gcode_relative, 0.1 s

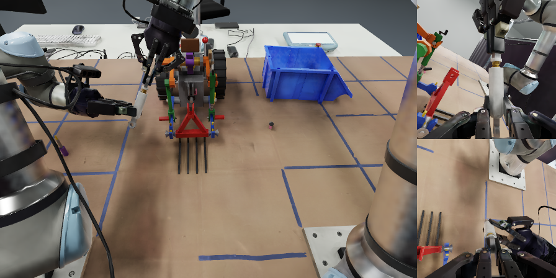R 392 113 258, -38 42 -82, -4 88 47, 9. L 361 153 187, -33 -94 2, -79 29 54, 21. Camera -127 -1 562, 71 -5 -70, -5 -100 1

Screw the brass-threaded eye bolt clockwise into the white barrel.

T1 G91 G1 X0.0 Y0.0 Z0.0 A-4.2 B3.9 C-8.5 S0.0
T2 G91 G1 X0.0 Y0.0 Z0.0 A0.0 B0.0 C0.0 S0.4
